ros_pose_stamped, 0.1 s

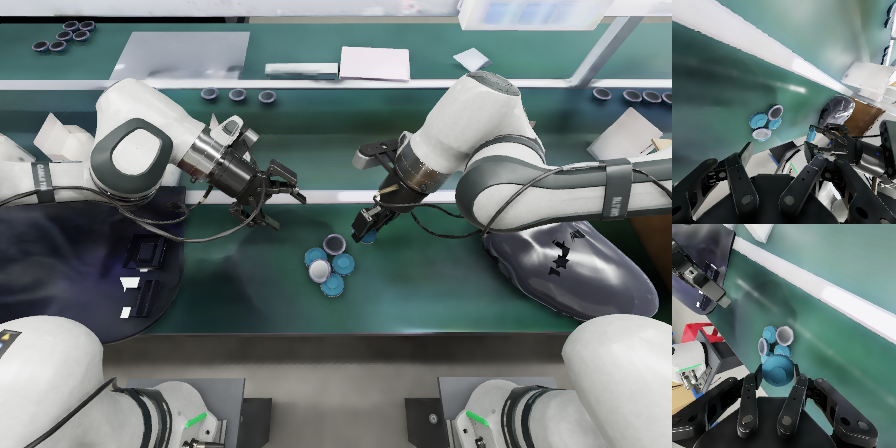R 345 -62 121, -17 41 -90, 54 -72 -43, 53. L 378 92 140, -24 -71 -67, 35 -70 62, 84. Camera 62 3 704, 46 -1 -89, -1 -100 0
right_pose: {position: {x: 0.3450, y: -0.0625, z: 0.1207}, orientation: {x: -0.927, y: -0.297, z: 0.020, w: 0.226}}
right_gripper: {position: 0.0530}
left_pose: {position: {x: 0.3780, y: 0.0919, z: 0.1402}, orientation: {x: 0.905, y: 0.122, z: -0.180, w: 0.366}}
left_gripper: {position: 0.0839}

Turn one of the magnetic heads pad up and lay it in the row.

right_pose: {position: {x: 0.3426, y: -0.0695, z: 0.1663}, orientation: {x: -0.907, y: -0.155, z: 0.028, w: 0.392}}
right_gripper: {position: 0.0123}
left_pose: {position: {x: 0.3671, y: 0.0476, z: 0.1560}, orientation: {x: 0.811, y: 0.283, z: -0.265, w: 0.437}}
